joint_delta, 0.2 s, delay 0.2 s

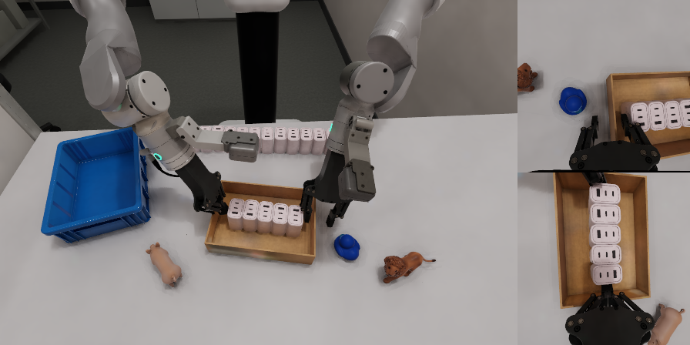R joints 69 15 -99 -37 32 12 44, 582 -69 42, 21 41 -89, 98 -12 17, 0. L joints -62 25 85 -58 -107 31 26, 602 116 43, 48 -22 -85, -13 -98 17, 38. Camera 848 7 510, -61 -1 -79, 0 100 -2

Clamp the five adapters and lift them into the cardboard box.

R501501499501499503500501 L500502500500500500505501
